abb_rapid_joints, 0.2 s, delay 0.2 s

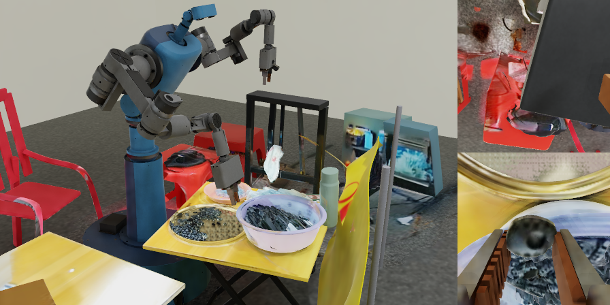R joints -2 67 -97 -143 -82 88, 373 -224 129, 29 -9 -95, 15 99 -5, 21. L joints -64 8 -114 -108 115 -37, 276 490 410, -2 -1 -100, 1 -100 1, 68. Camera 905 -1736 895, -32 88 -34, 94 35 0
T_ROB_R: MoveAbsJ [-2.1,66.6,-96.9,-143.1,-82.0,87.8], vmax, fine, tool0;
T_ROB_R: g_MoveTo 20.6;
T_ROB_L: MoveAbsJ [-63.9,8.4,-113.8,-108.1,115.0,-36.8], vmax, fine, tool0;
T_ROB_L: g_MoveTo 68.0;

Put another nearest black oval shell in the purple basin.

T_ROB_R: MoveAbsJ [3.1,66.5,-95.6,-140.3,-81.0,78.6], vmax, fine, tool0;
T_ROB_R: g_MoveTo 17.5;
